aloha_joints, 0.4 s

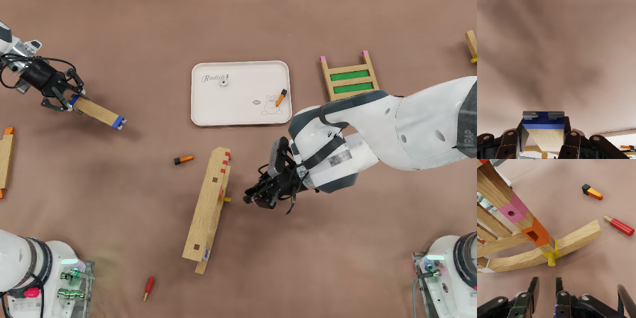R joints 58 19 4 -139 128 145 -126, 177 -4 56, -14 76 -63, 88 -19 -43, 21. L joints -12 31 24 -117 -46 104 -18, 457 483 65, -34 -63 -70, 87 -49 2, 38. Camera -82 7 1034, 35 2 -94, -1 -100 -2
[-0.203, 0.533, 0.415, -2.047, -0.798, 1.810, -0.318, 0.45, 1.016, 0.334, 0.075, -2.432, 2.235, 2.522, -2.204, 0.24]

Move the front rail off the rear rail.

[-0.211, 0.610, 0.390, -2.011, -0.833, 1.853, -0.320, 0.00, 1.016, 0.334, 0.075, -2.432, 2.235, 2.522, -2.204, 0.25]
